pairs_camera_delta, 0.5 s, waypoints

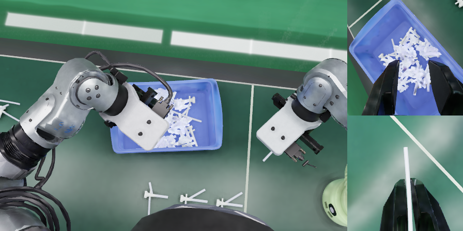R 193 54 628, -18 60 78, -63 -68 38, 4. L -30 13 584, 52 33 78, -61 79 7, 32. Camera 686, 0 -25 -97

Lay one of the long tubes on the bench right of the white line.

R: position x=+7 y=+14 z=+47 rotation rx=-4.1 ry=+0.6 rz=+0.9 grip=+13 | L: position x=+60 y=-5 z=+33 rotation rx=+1.5 ry=-12.3 rz=+31.7 grip=-15
